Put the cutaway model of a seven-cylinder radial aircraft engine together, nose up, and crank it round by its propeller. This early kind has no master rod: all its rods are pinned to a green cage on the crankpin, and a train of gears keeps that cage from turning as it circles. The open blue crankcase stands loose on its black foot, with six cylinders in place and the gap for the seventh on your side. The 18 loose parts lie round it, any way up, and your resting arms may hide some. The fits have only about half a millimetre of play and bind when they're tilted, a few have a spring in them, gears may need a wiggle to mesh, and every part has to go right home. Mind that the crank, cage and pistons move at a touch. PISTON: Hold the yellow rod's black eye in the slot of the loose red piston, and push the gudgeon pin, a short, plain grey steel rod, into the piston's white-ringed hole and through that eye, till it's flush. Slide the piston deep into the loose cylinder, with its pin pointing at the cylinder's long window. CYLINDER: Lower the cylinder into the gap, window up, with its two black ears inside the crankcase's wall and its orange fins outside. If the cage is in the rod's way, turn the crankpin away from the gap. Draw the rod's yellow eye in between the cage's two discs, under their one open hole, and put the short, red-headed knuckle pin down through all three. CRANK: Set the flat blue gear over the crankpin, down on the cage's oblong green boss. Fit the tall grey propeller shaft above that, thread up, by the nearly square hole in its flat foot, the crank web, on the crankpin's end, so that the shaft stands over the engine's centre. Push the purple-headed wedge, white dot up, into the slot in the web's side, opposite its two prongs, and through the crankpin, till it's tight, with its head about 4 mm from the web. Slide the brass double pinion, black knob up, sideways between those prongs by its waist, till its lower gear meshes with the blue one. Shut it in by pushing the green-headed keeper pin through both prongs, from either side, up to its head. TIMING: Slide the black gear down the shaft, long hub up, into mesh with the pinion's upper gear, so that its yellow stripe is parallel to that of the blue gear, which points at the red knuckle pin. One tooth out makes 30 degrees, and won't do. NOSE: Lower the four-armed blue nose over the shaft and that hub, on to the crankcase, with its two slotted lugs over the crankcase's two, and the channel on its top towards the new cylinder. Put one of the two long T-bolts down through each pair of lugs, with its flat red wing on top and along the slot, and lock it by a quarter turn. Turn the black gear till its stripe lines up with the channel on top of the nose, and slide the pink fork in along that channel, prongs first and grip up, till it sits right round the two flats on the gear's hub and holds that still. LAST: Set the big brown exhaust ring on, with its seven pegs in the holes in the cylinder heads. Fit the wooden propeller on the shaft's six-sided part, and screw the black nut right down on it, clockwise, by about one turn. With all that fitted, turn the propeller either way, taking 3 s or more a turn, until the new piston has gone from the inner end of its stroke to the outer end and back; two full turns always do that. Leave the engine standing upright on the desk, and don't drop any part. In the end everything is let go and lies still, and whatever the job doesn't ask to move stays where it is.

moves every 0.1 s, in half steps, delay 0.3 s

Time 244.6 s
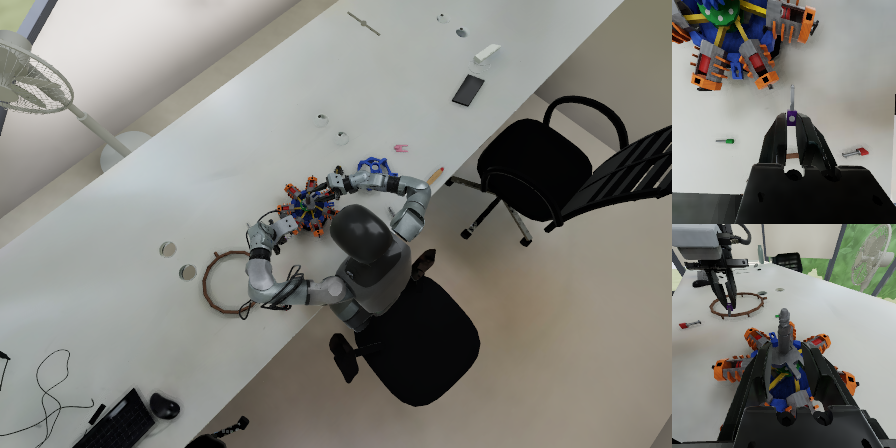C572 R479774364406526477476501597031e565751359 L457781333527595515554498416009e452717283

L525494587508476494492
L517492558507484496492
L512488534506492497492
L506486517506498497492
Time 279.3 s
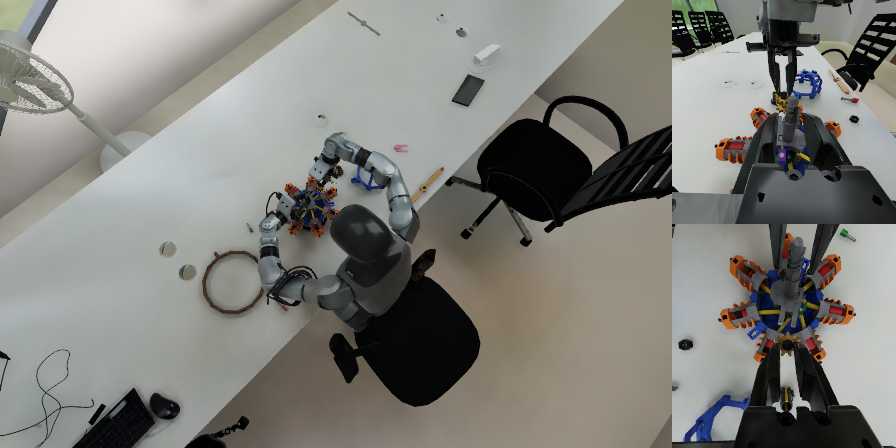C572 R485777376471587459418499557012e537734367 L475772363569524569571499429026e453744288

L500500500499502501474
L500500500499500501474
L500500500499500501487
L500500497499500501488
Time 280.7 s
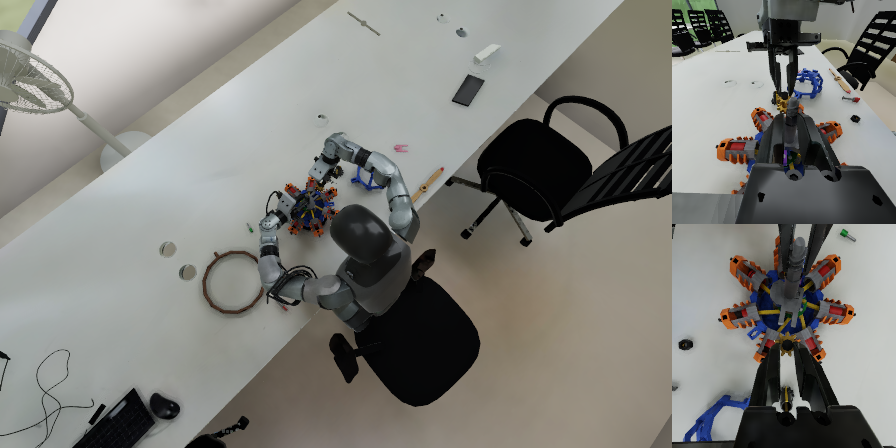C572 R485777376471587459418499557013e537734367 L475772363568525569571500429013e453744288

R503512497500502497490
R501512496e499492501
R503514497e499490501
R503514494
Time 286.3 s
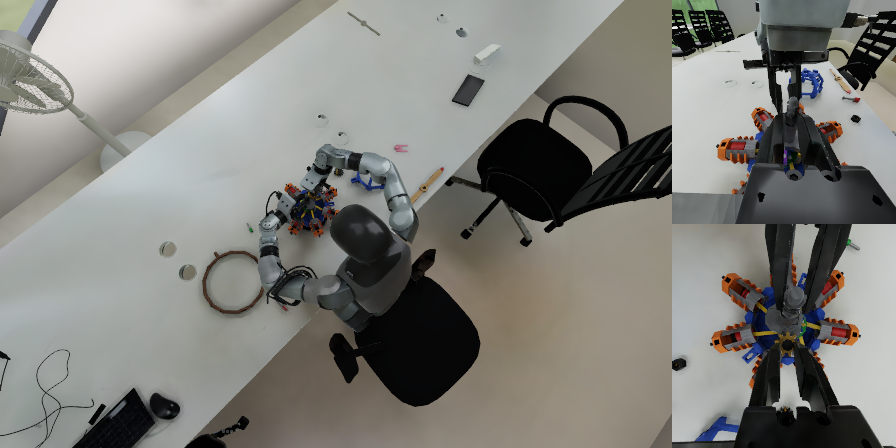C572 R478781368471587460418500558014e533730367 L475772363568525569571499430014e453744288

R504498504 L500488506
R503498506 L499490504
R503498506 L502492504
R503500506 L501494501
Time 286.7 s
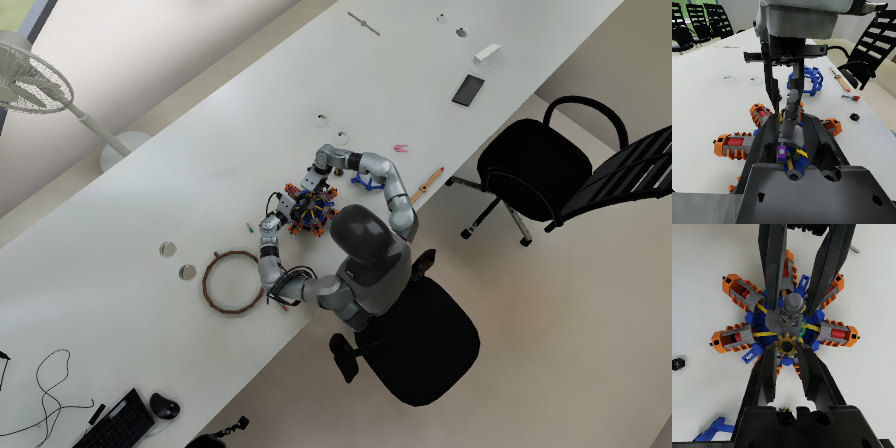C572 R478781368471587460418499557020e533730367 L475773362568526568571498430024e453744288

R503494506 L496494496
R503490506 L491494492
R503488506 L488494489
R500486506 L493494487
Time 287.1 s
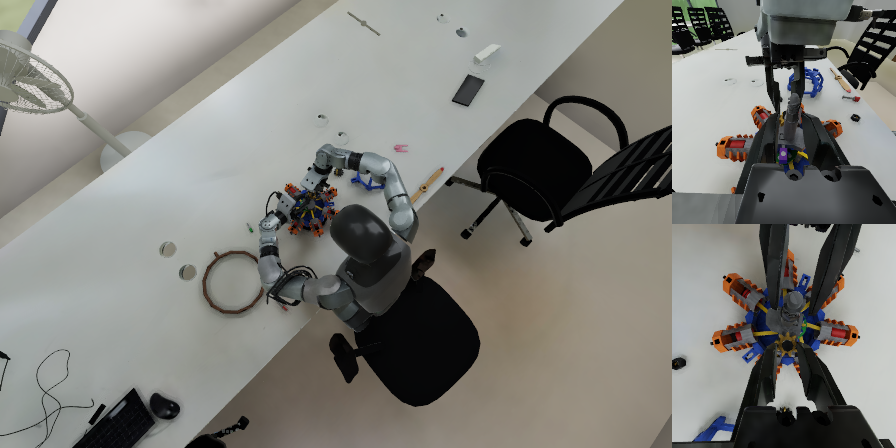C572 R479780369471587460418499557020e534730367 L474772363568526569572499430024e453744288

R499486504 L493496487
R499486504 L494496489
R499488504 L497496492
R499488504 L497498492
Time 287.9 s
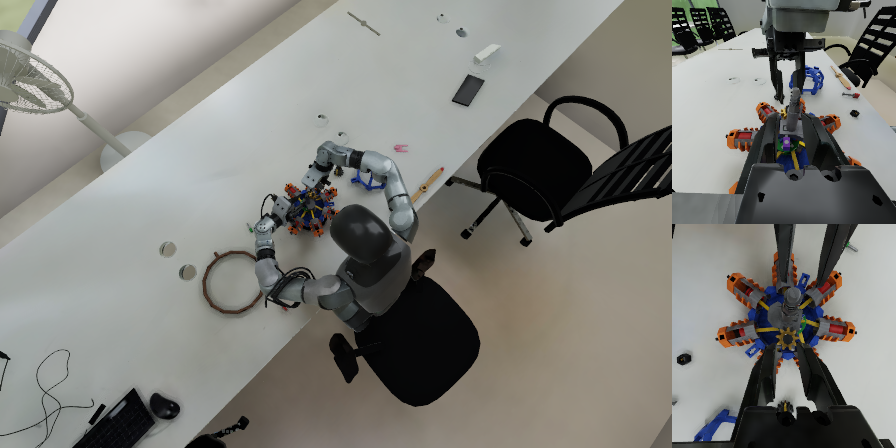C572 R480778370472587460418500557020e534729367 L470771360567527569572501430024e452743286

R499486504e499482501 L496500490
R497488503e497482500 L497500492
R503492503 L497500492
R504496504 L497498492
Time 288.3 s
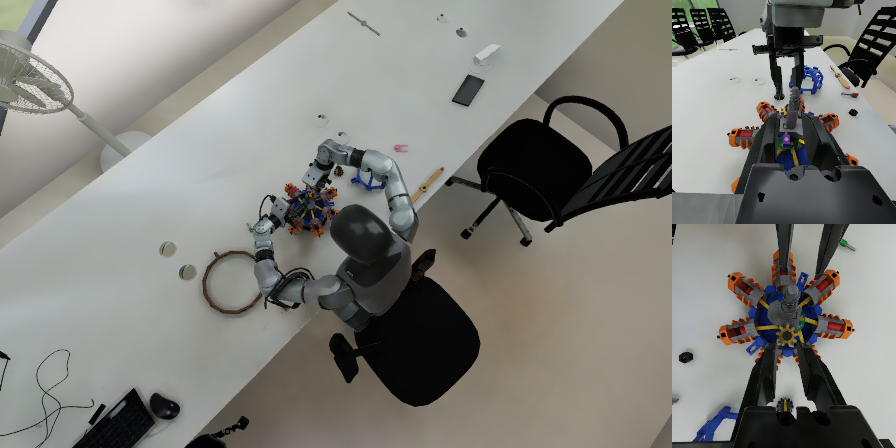C572 R480776370472587460418500557020e535728368 L469770359567527569572501430024e452742285

R502492507 L496498490
R499490504 L496498490
R500492503 L498500493
R500494503 L500500494
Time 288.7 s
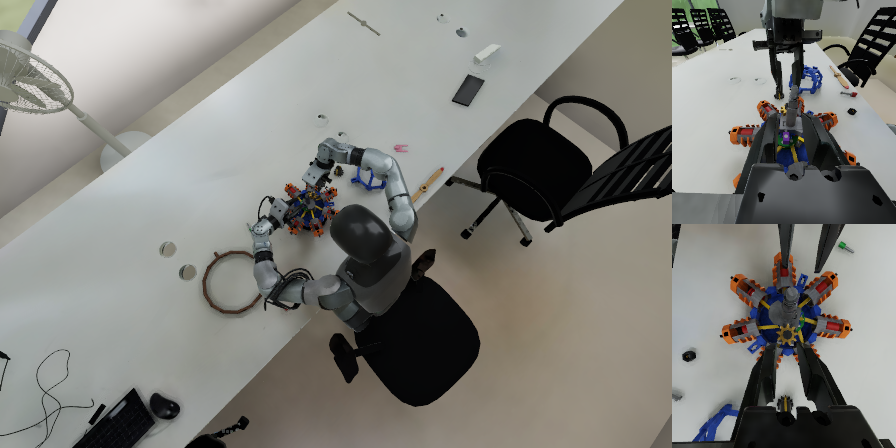C572 R480775371471587459418500558020e535726368 L468770358567527569572501430024e452742284

R499494501 L501502496
R497496500
R497496500
R499496501
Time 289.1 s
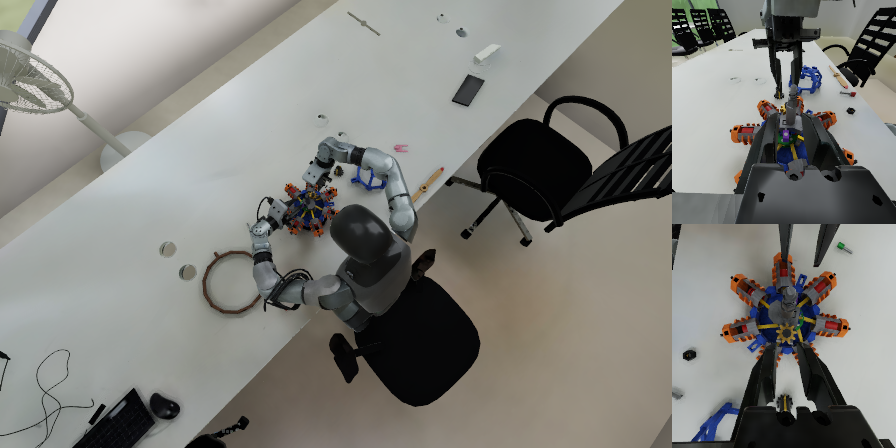C572 R481775371471587460418500558020e535725368 L468770357567527569571501430024e452742283

hold
hold
hold
hold
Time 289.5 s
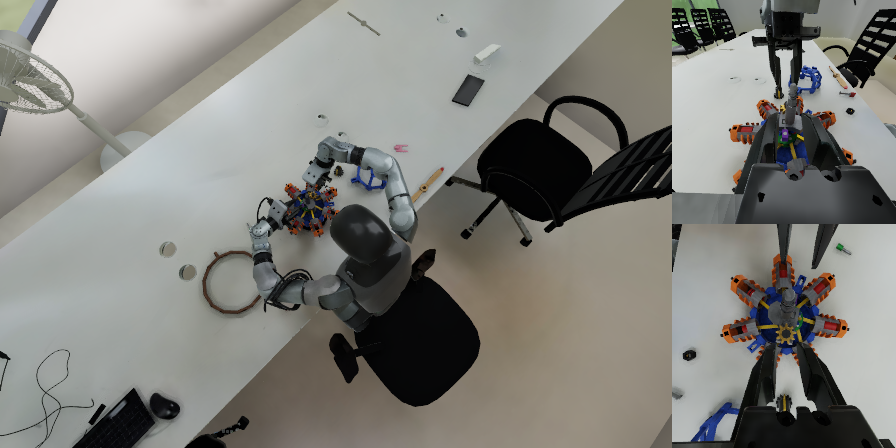C572 R481774371471587460418500558020e535725368 L468770357567526569572500430024e452742283

R516498515500506508500 L483510495494488500500
R536496529503508517500 L467520491487476502500
R550494537503510525500 L454530487482464502500
R549492533502508530500 L456536483479462502500
R559490542502510535500 L449542479473456502500
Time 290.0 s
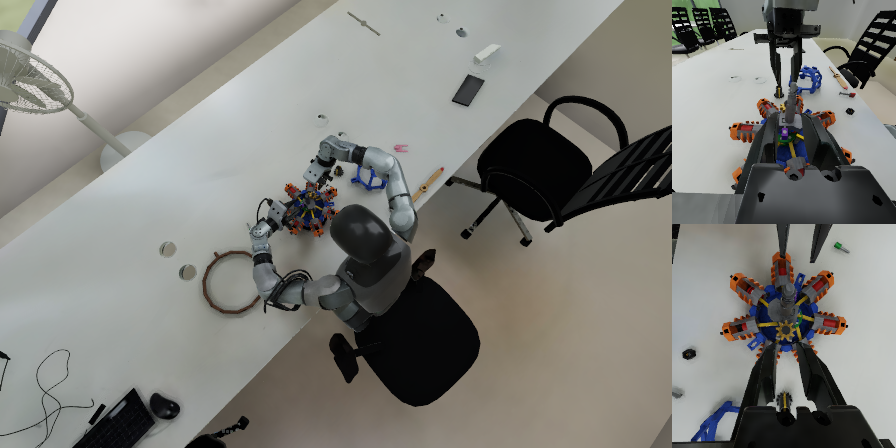C572 R484774375466586462421496561020e539725368 L465771356563528572576499435024e451741281

R566486552504512542500 L441546477470452502500
R566484552504512542500 L436552475469446501500
R558480552505512541500 L430556472466442501500
R552480550507512537500 L437548473470450502500
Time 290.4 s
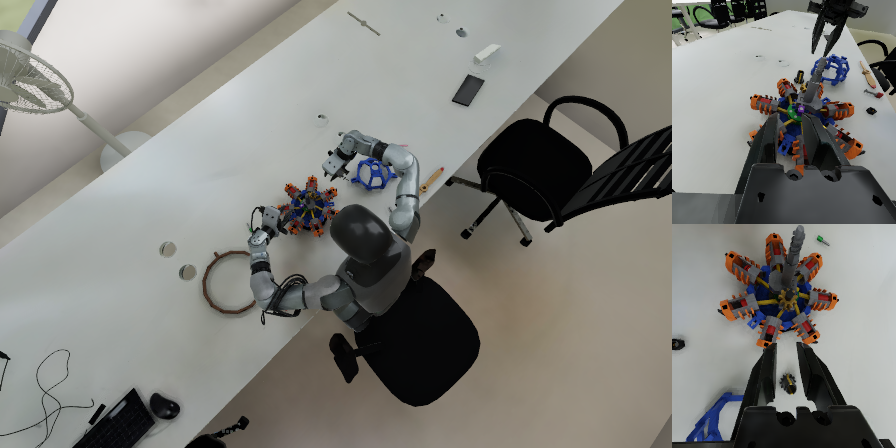C572 R496774383449579467428482567020e553726369 L456777352542539582590493457024e450739275

R551482548506512534500 L447542477475458501500
R533486532505508521500 L443542476473454502500e503508491
R516490518503504511500 L433548472470448502500e503510497
R504496504 L426546471469444504500
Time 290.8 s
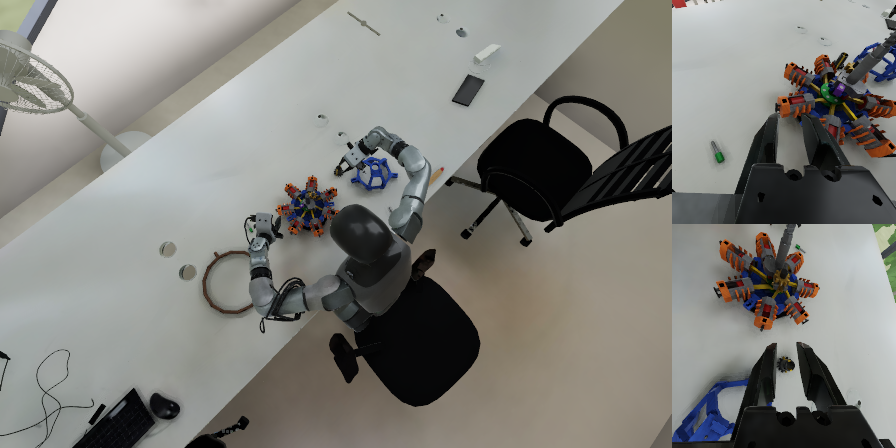C572 R506772391432568473438466571020e561728367 L445784348516553583599489488024e450737271

R504502501 L426544473470444505500
R503502500 L430542472472446503500
R504504501 L434538473475452503500
R503502500 L441532477477456503500
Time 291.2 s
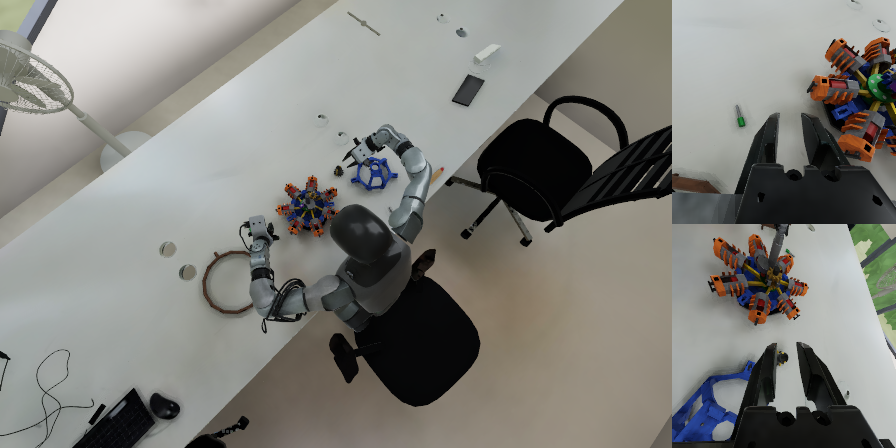C572 R507770394428565475441462571020e561730367 L434792344491567573597491521024e451739272

R503502500 L443530479477460503500
L461518485486474503500
L479508491492486503500e503510508
L489500495
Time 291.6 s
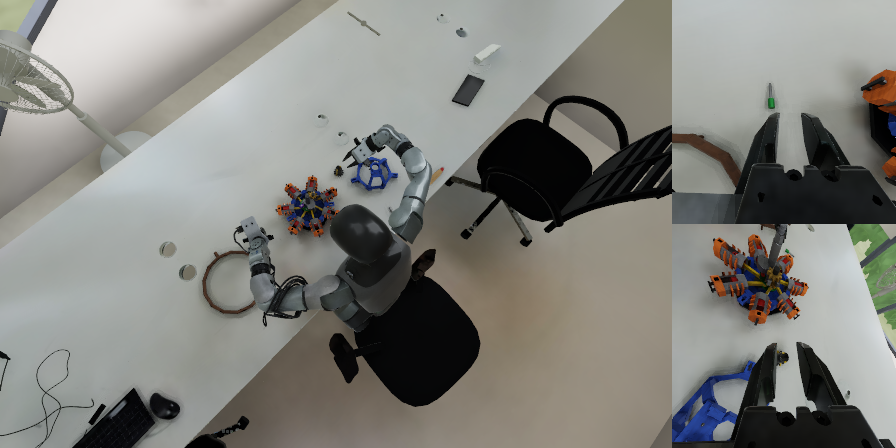C572 R508771394428564475441462571020e561730367 L425799340472576558588496547024e451741275

L493500499
L493500499
L496502499
hold
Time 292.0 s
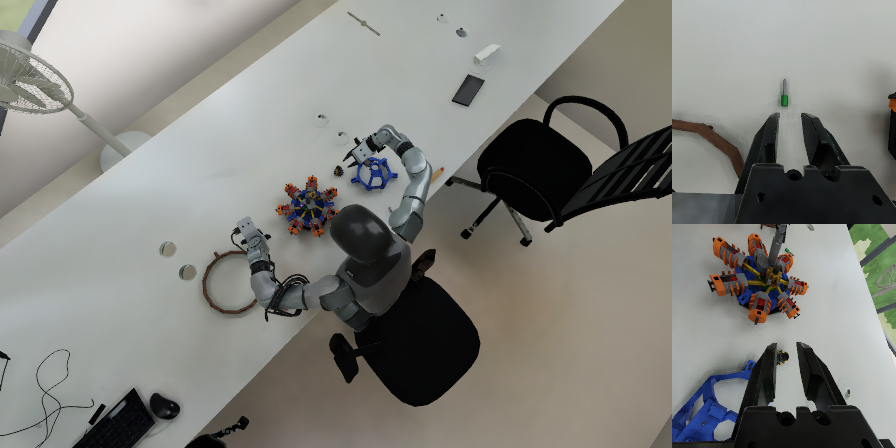C572 R508771394428564475441462572020e562730367 L422799339469578554585497552024e451742277

hold
hold
hold
hold
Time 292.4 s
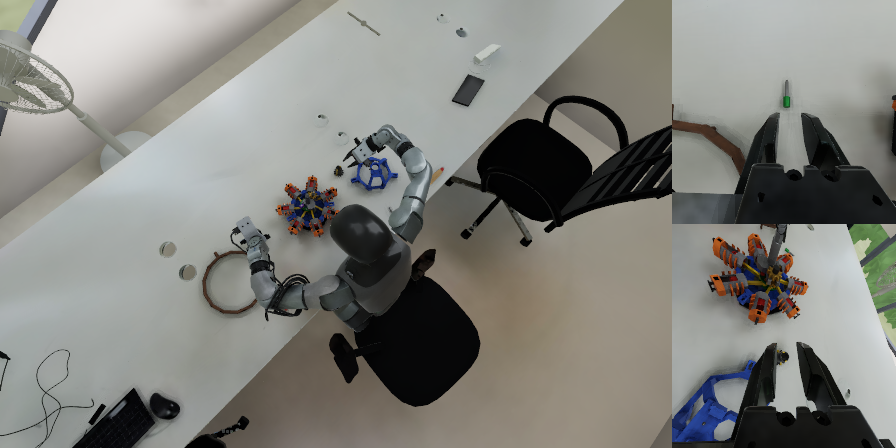C572 R508771394428564475442462572020e562730367 L422800339468578554585499552024e451742277

L497502503
L496506504
L493510504501502501500
L492510506
L492510506
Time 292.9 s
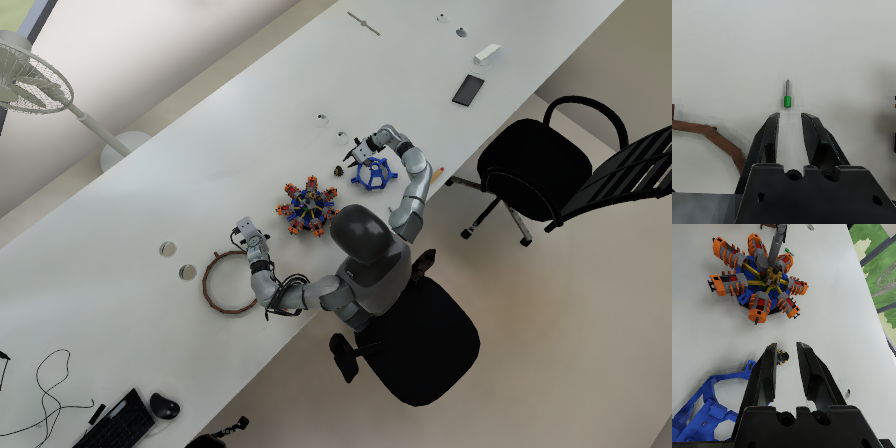C572 R508771394428564475442462572020e562730367 L422800339468578553585499553024e451742278

L493512504
L492510503
L493508504500500503500
L492508506
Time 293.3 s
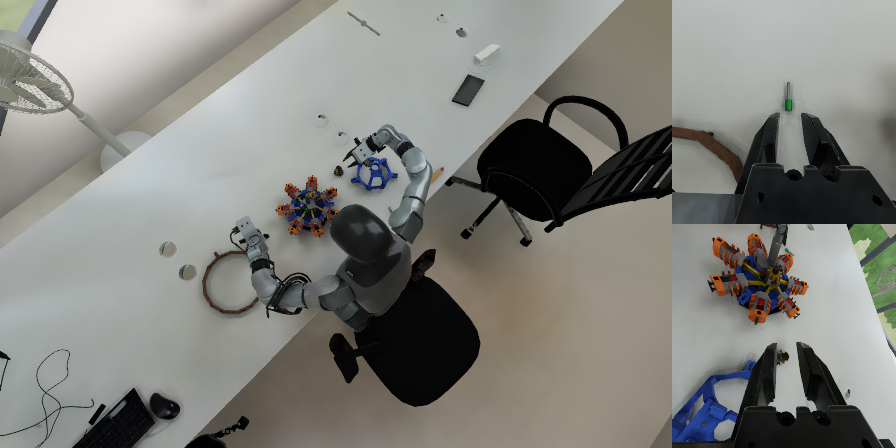C572 R508771394428564475442462572020e562730367 L421802340468578554585499552024e452743279

L493508507
L492510506
L492506506
L493506507
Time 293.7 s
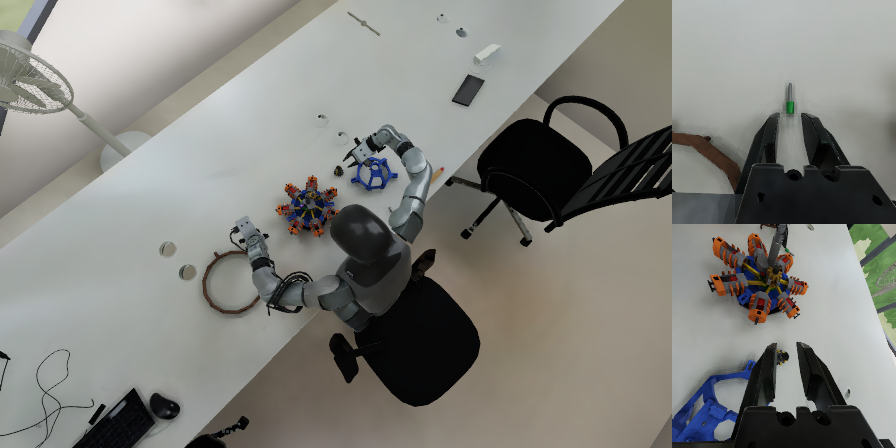C572 R508771394428564475442462572020e562730367 L420804341467578554585500552024e452745281

L493506507
L492508509
L494504506
L494506503
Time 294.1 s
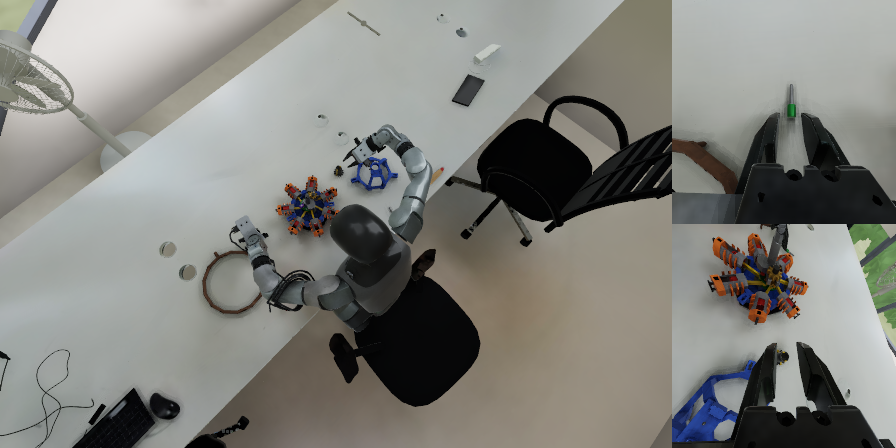C572 R508771394428564475442462572020e562730367 L419806342467578554585500552024e453746283

L497508500
L497508500
L499506499
L500506497
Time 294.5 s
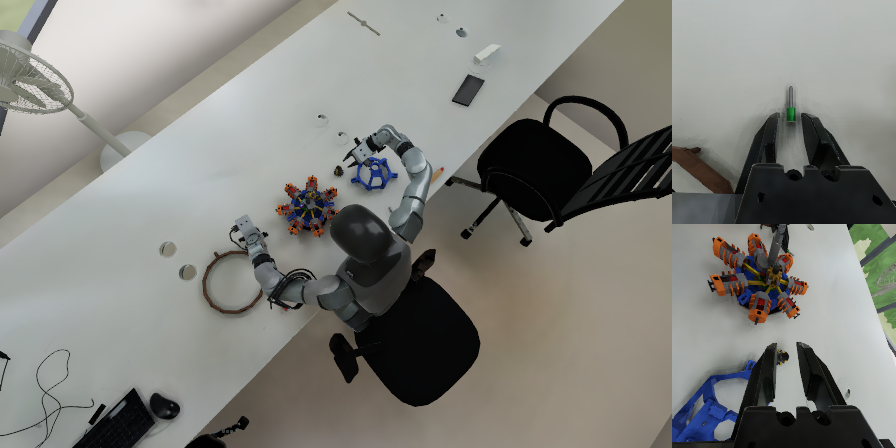C572 R508771394428564475442462572020e562730367 L418807343467577554585500552024e454747285

L500504497
L503504497
L503504497
L503504497
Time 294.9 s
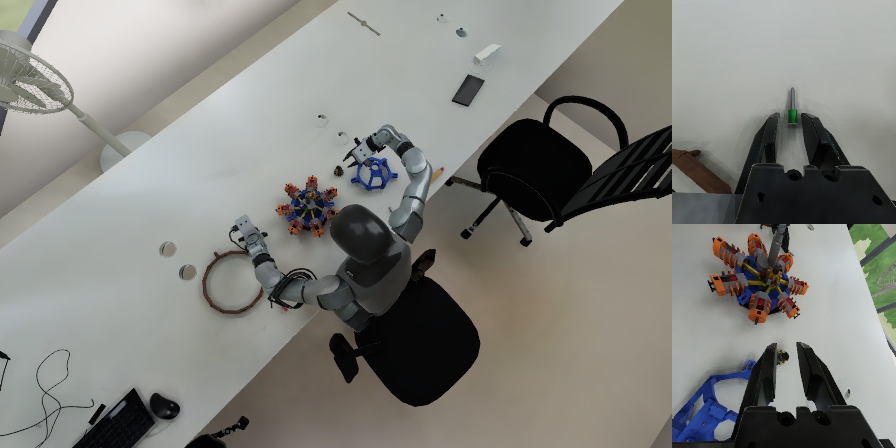C572 R508771394428564475442462572020e562730367 L418807343466577554585500552024e454747285

L500504494
L501504496
L500500500
hold
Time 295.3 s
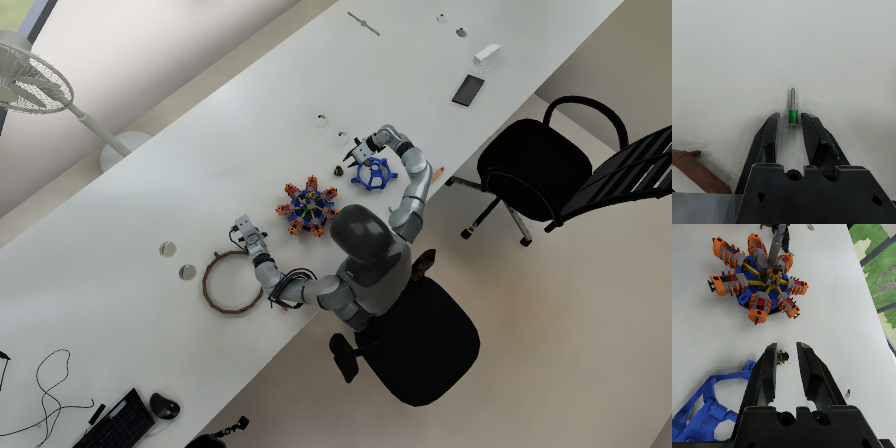C572 R508771394428564475442462572020e562730367 L418807343466577555585500552024e454747286

hold
L503500503
hold
L503498503503502500485
L503498503503502500485
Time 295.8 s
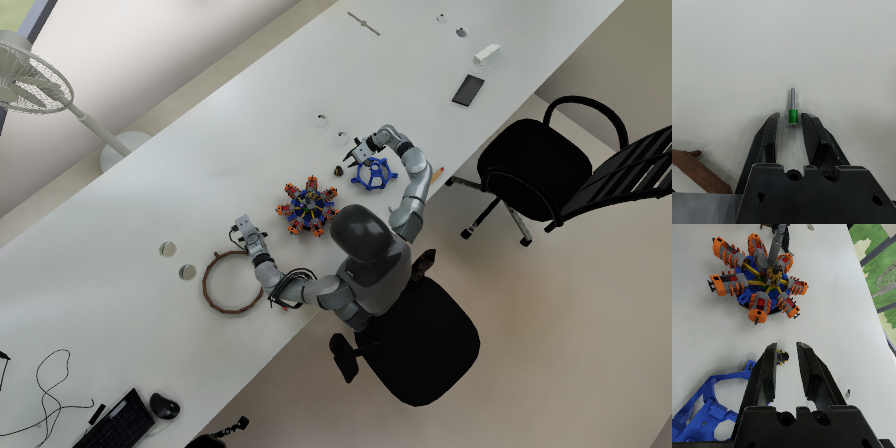C572 R508771394428564475442462572020e562730367 L418807343466577554585501552024e454747286

L503498503503500500483
L500498500500500500490
L500498500500500500492
L500498500500500500492
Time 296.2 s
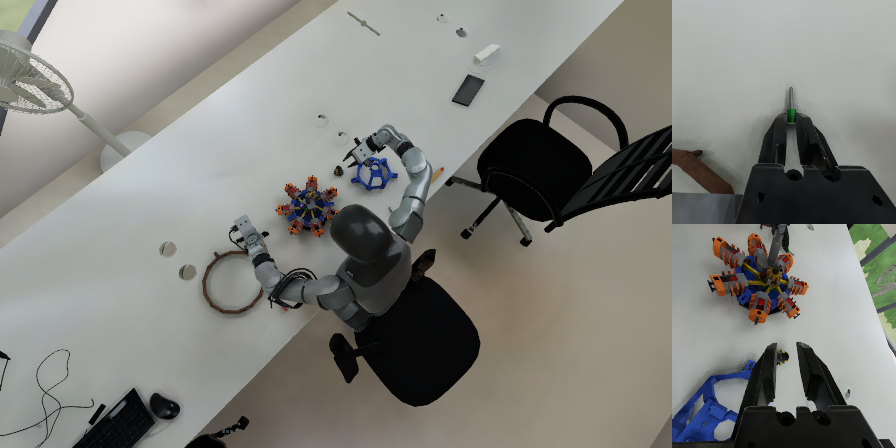C572 R508771394428564475442462572020e562730367 L417807343466577554585501552009e454747286

L500498500500500500492
hold
hold
hold
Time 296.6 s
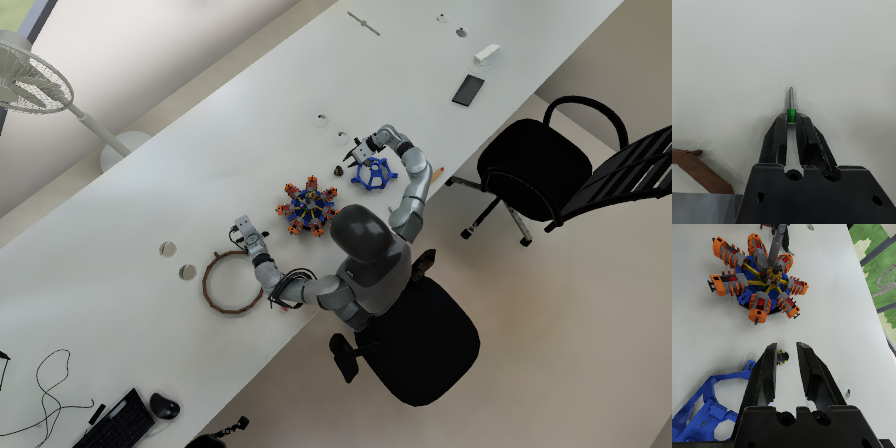C572 R508771394428564475442462572020e562730367 L417807343466577554585501552009e454747285

hold
L500476500
L501454499
L520452488503498500492
L542464482504496498492
L559480473504494496492
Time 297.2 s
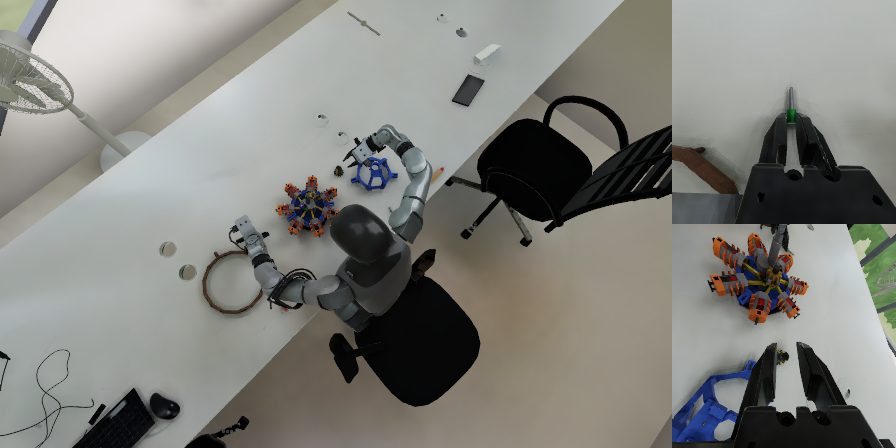C572 R508771394428564475442462572020e562730367 L417805342466578553585502552009e453745283

L564486473504494496492
L567486467506494497492
L570486462507494498492e513510435
L575486459507494498492e517512433
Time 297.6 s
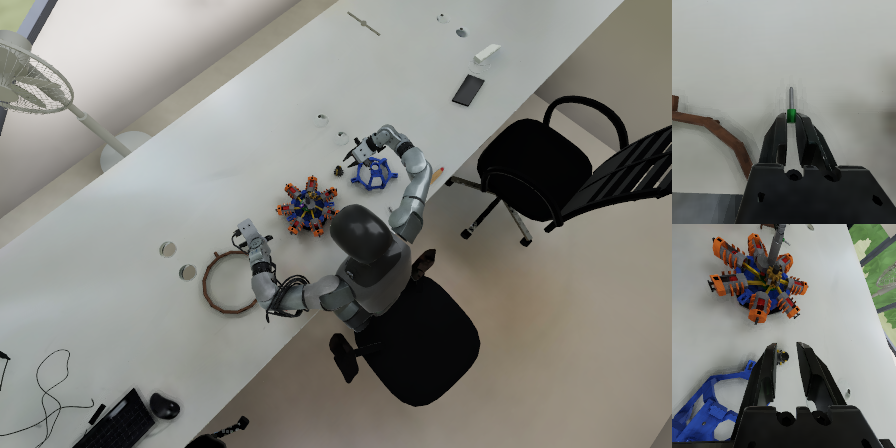C572 R508771394428564475442462572020e562730367 L424801335465579551583502555009e452743273

L575480461510494501492
L561472467509494505492
L560478466507494504492
L556484470507494501492
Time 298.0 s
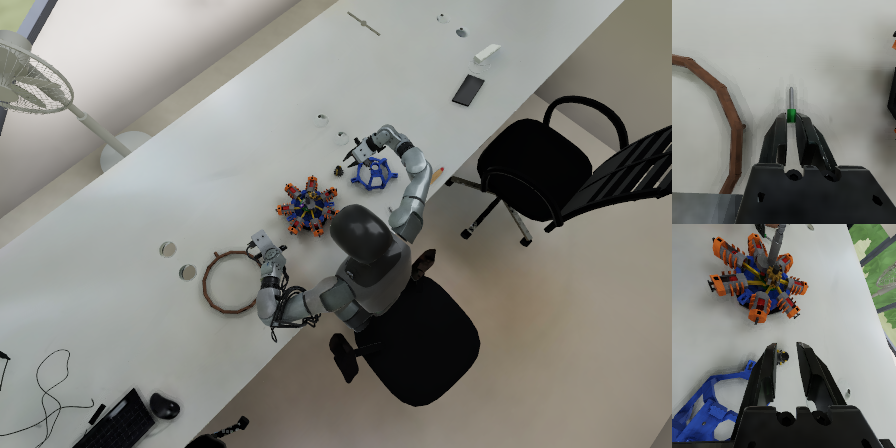C572 R508771394428564475442462572020e562730367 L438802325465580549581500559009e454744262

L553488468507494501492
L532490484506496503492
L514492494
L504496501
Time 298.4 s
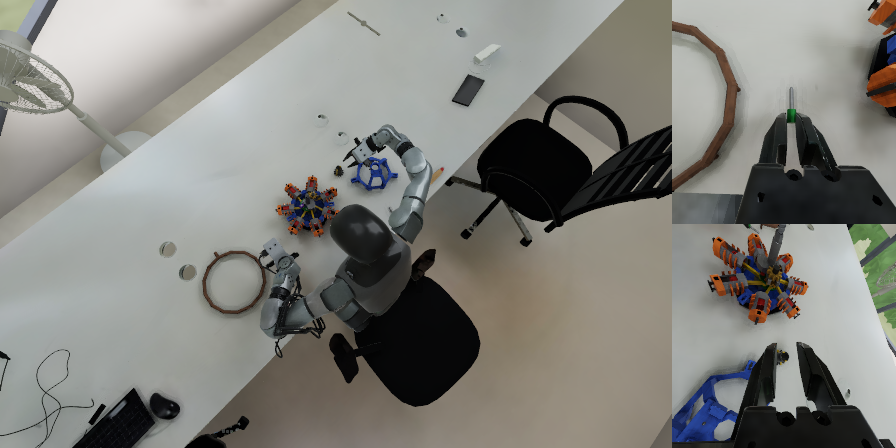C572 R508771394428564475442462572020e562730367 L448800318462579549578499562009e456742256

L504500501
hold
hold
hold
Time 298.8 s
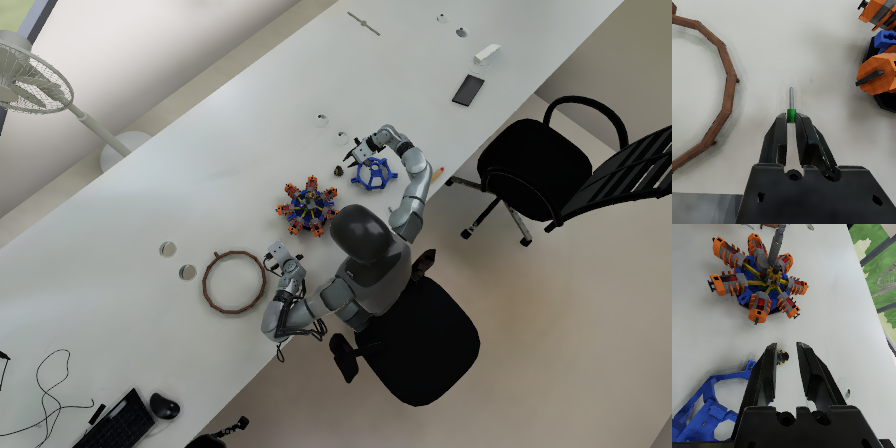C572 R508771394428564475442462572020e562730367 L449799317461578549578500563009e456742254

hold
hold
hold
hold
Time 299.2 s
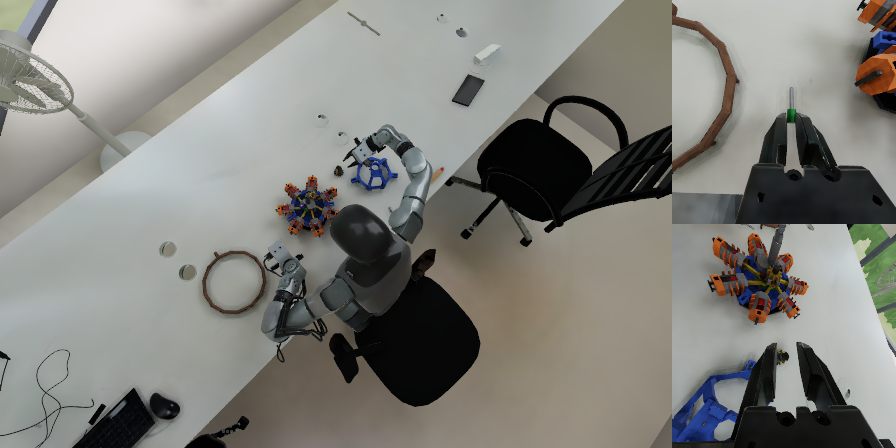C572 R508771394428564475442462572020e562730367 L449799317461577550578500563009e457742254

L499506499
L499510499
L499514499
L496514499
L496514499
L494514497499500499492
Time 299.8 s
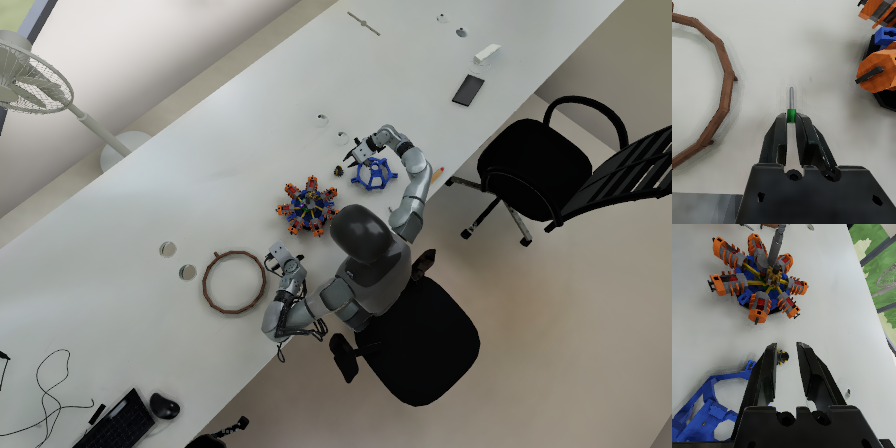C572 R508771394428564475442462572020e562730367 L450800317461577550578499563009e457743254

L496516499
L496516499
L496516499
L494514497
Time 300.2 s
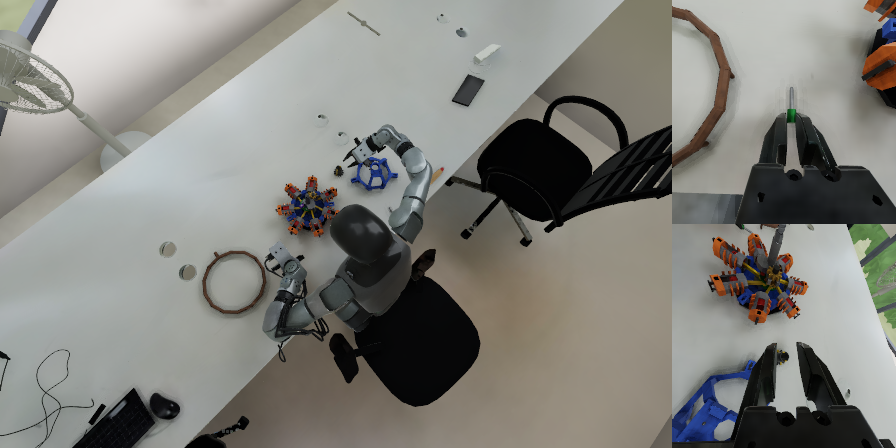C572 R508771394428564475442462572020e562730367 L449803317461578550578499563009e457744255

L494514497
L496514499
L496512499
L496512499
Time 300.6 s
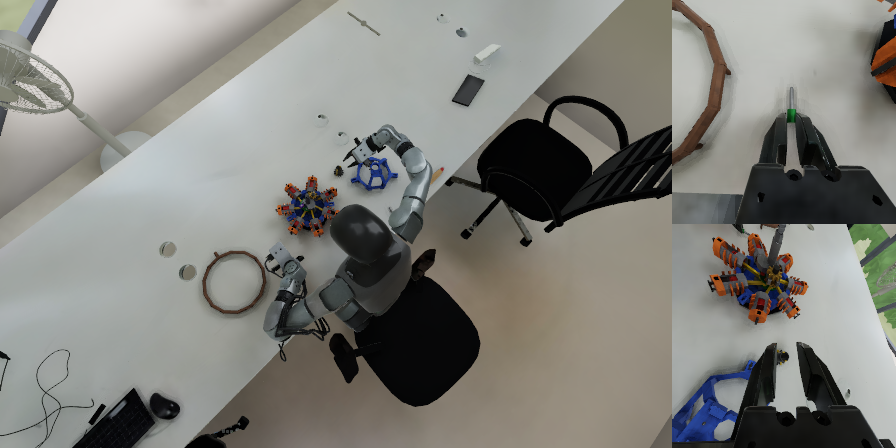C572 R508771394428564475442462572020e562730367 L449805317462578549578499562009e457746255

L496514499
L497512497
L497508497
L500508494
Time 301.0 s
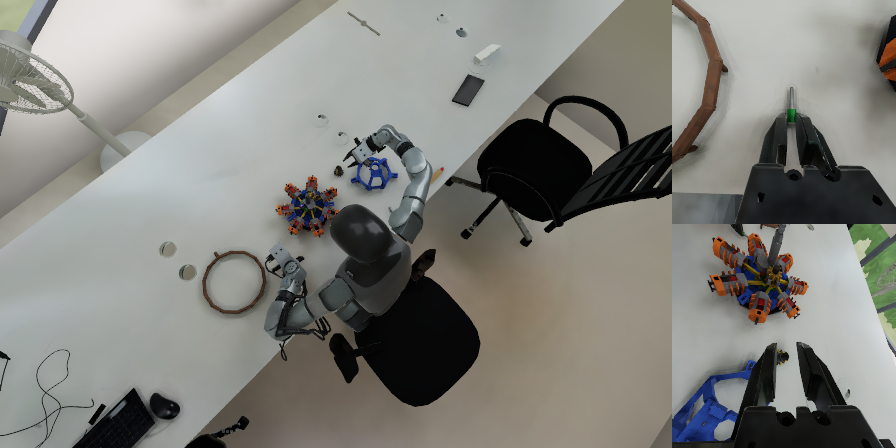C572 R508771394428564475442462572020e562730367 L449807318461578550578499562009e458747255

L500508494
L500500500500500500492
hold
hold
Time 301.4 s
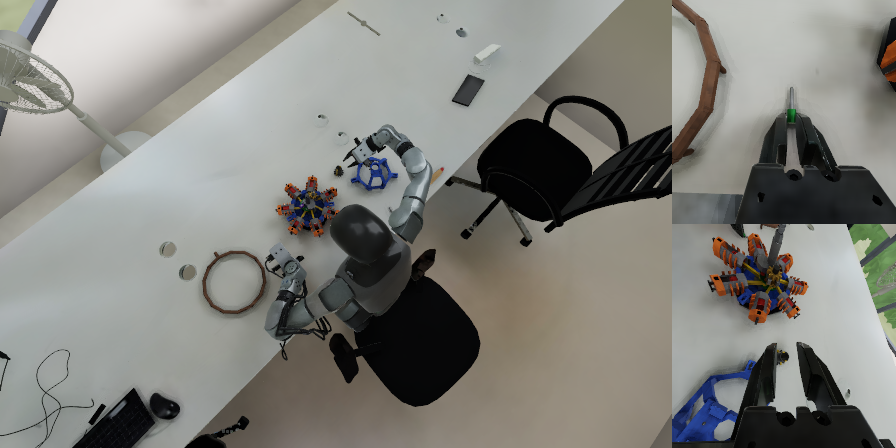C572 R508771394428564475442462572020e562730367 L449807318461577550578499562009e458747256

hold
L500500500500500500514
L500500500500500500507
L500500500500500500505
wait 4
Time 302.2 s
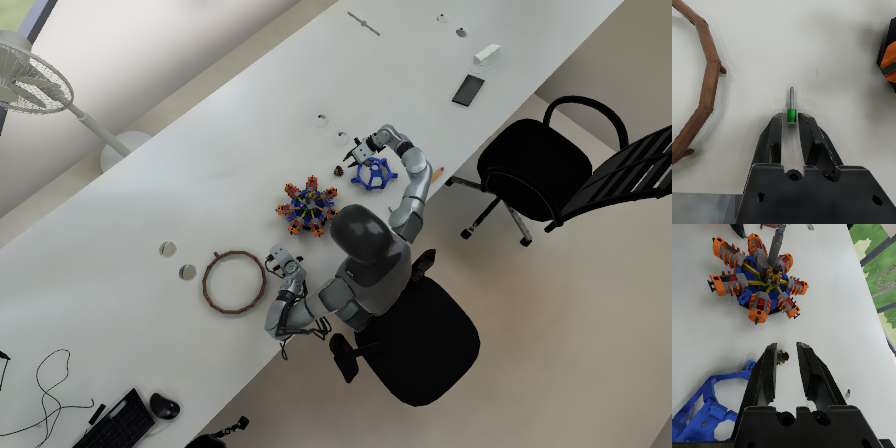C572 R508771394428564475442462572020e562730367 L449807318461577550578499563016e458748256

L500500500500500500507
L500500500500500500507
hold
hold
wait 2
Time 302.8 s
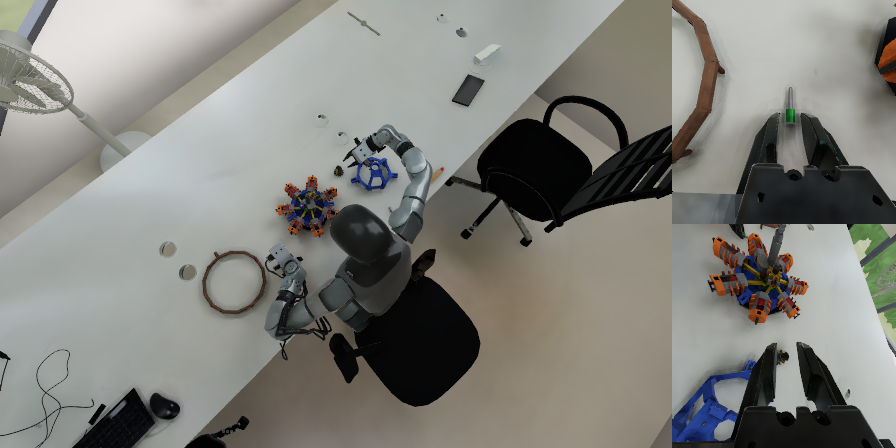C572 R508771394428564475442462572020e562730367 L449807318462577551578498562023e458747255

L505488491
L511476483
L519464480
L519458485
L514470494
L507482501
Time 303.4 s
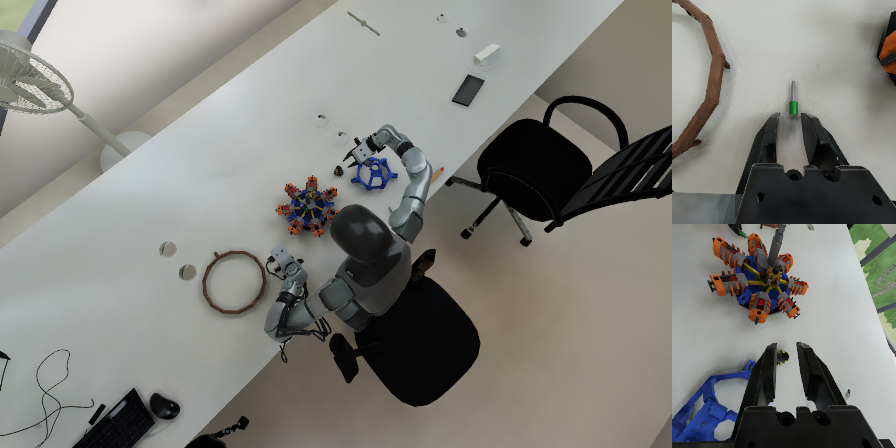C572 R508771394428564475442462572020e562730367 L450805315461577550578500562023e458745254

L502492504
L499494501
L497496503
L500496503
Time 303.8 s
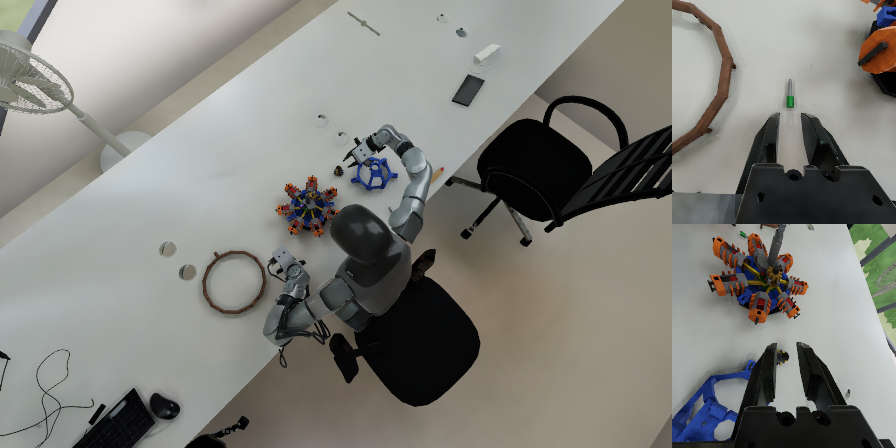C572 R508771394428564475442462572020e562730367 L452801314461577550579499562023e458742252

L500496503
L500496503
hold
hold
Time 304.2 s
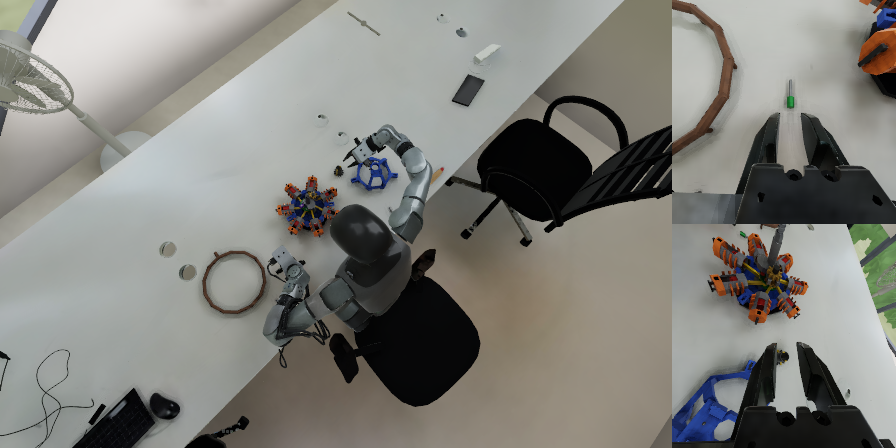C572 R508771394428564475442462572020e562730367 L452801314461577551578499562023e458742252

hold
L501500499510500510500
L506502494520500519500
L510502493529500528500
L510498496535502530500
L504496498523502522500
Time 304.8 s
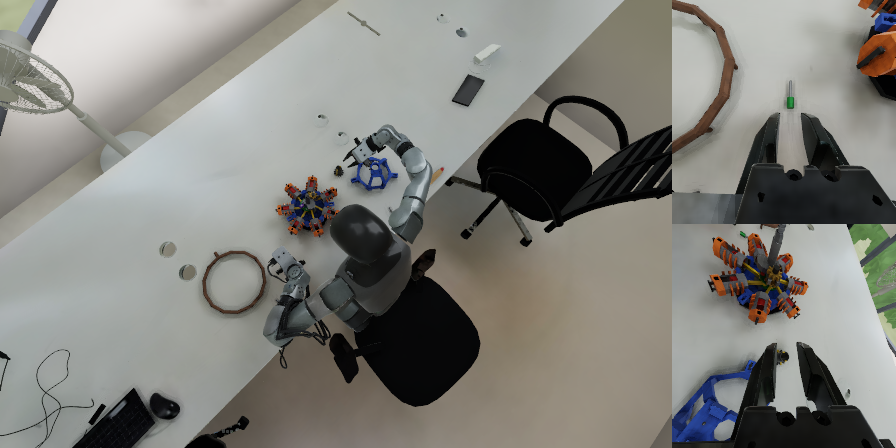C572 R508771394428564475442462572020e562730367 L453801313458574553578499563023e459744251

L501496501512502511500
hold
L504504498
L504504498
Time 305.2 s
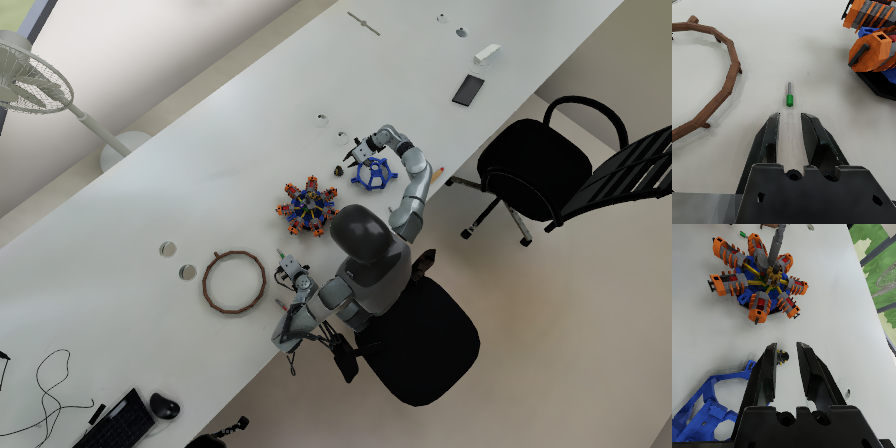C572 R508771394428564475442462572020e562730367 L453801313450559563578500563023e463747248

L506504497
L504504498
L504504498
L501502499
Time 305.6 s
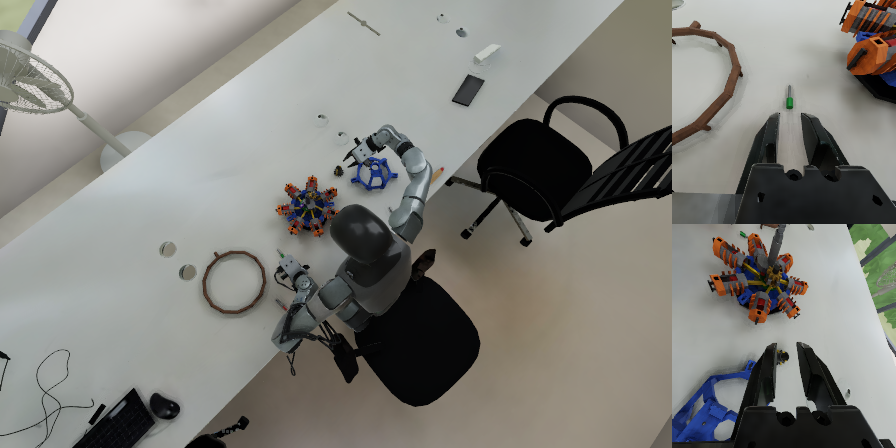C572 R508771394428564475442462572020e562730367 L454801313450559563578499563023e463748248

hold
hold
hold
L499504501
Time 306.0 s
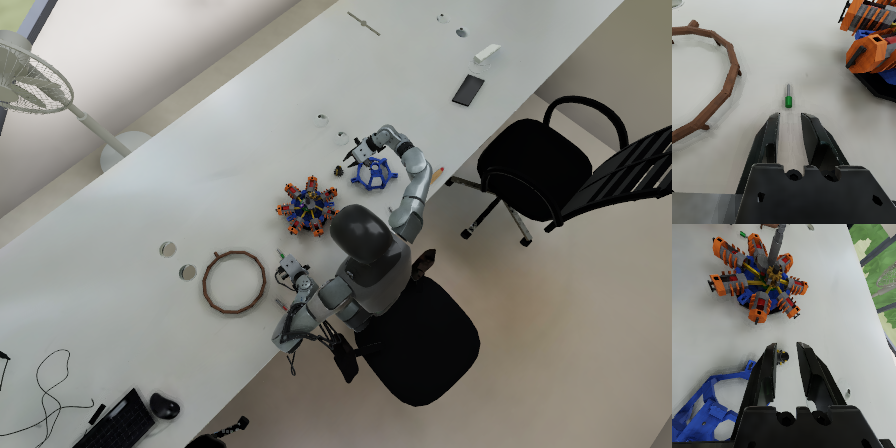C572 R508771394428564475442462572020e562730367 L454801313450559563578500562023e463748248

L496506504
L493510507500500503500
L492508509
L490508510
L490506510
L490506513
L492508512503502500500
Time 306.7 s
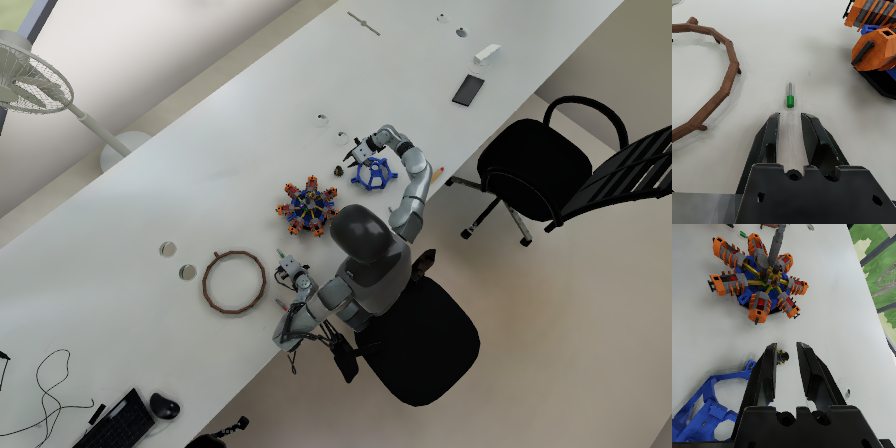C572 R508771394428564475442462572020e562730367 L453803313449559563578501563023e463749249

L492506509
L492504509
L492502512
L489504514
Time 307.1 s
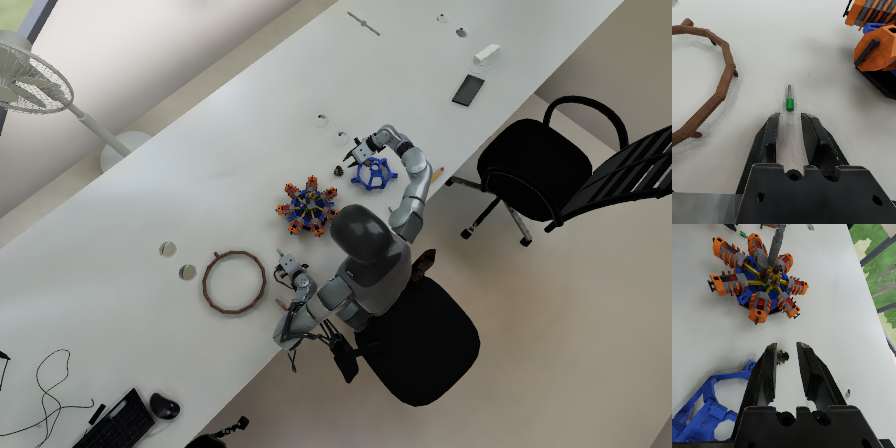C572 R508771394428564475442462572020e562730367 L452804315450558564579501561023e463750249

L489504512
L489504512
L490504513
L489504514
